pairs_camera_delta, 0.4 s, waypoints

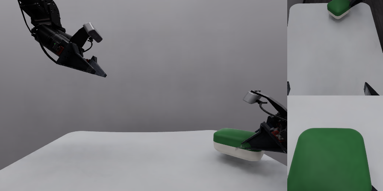R 270 116 333, -52 59 61, 75 -2 66, 77. L -134 -68 383, 82 57 0, -3 5 -100, 87. Camera 195, -1 -100 -4

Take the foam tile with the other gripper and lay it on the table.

R: position x=+1 y=+15 z=+0 rotation rx=+0.2 ry=-0.2 rz=-0.1 grip=-11 | L: position x=+0 y=+0 z=+0 rotation rx=+0.1 ry=+0.0 rz=+0.0 grip=+1
